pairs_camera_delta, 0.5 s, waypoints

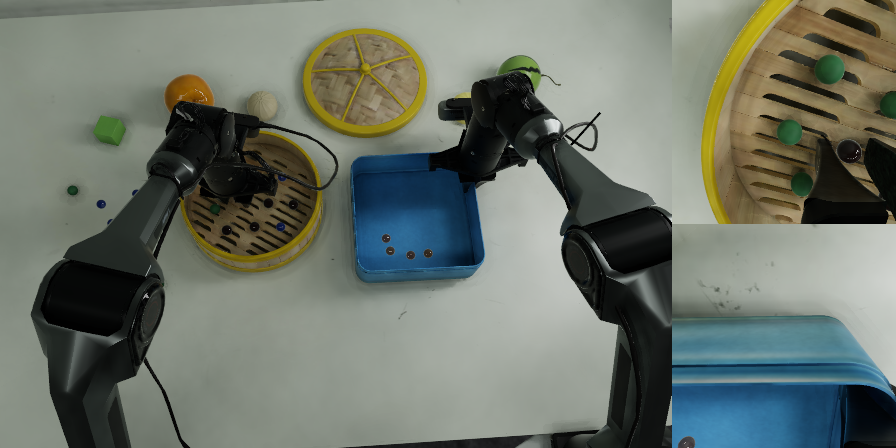R 213 -66 909, 2 43 90, 100 -5 0, 3. L -156 -43 886, 2 33 94, 98 19 -9, 28. Camera 855, -1 -35 -94

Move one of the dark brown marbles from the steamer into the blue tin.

R: position x=+0 y=+0 z=+0 rotation rx=+0.6 ry=+0.4 rz=+0.2 grip=-3 | L: position x=+1 y=-2 z=+1 rotation rx=+1.0 ry=+0.1 rz=+0.3 grip=+1
